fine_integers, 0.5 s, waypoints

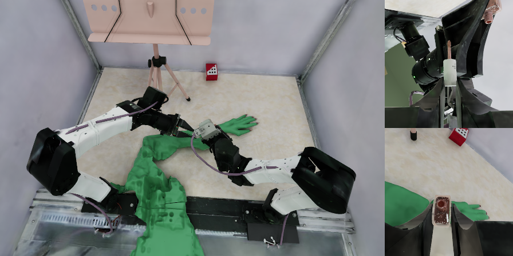R 288 -87 143, 95 26 -15, 30 -79 53, 21. L 220 2 209, 0 -81 -58, 86 -29 41, 14. Camera -157 -11 860, 52 2 -85, 6 -100 1
28779,-8723,14266,20553,9090,19008,2142,21962,241,20902,19547,11183,-5733,1448

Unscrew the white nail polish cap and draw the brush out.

35298,-7500,13074,23636,13645,20076,1094,23279,600,22500,19777,5667,-3073,914
